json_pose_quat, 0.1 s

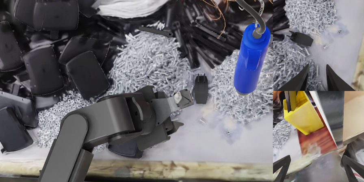R 441 -238 65, 77 -1 -63, -33 -86 -39, 99. L 564 61 35, 21 -55 -80, -95 -31 -4, 31. Camera 306 11 1139, 27 11 -96, 3 -99 -10
{"right": {"position": [0.441, -0.238, 0.065], "rotation": [0.111, -0.871, 0.240, -0.414], "gripper": 0.099}, "left": {"position": [0.564, 0.061, 0.035], "rotation": [0.169, 0.765, -0.563, 0.263], "gripper": 0.031}}

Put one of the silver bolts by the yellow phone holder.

{"right": {"position": [0.440, -0.238, 0.063]}, "left": {"position": [0.564, 0.062, 0.036], "rotation": [0.167, 0.764, -0.565, 0.263], "gripper": 0.032}}
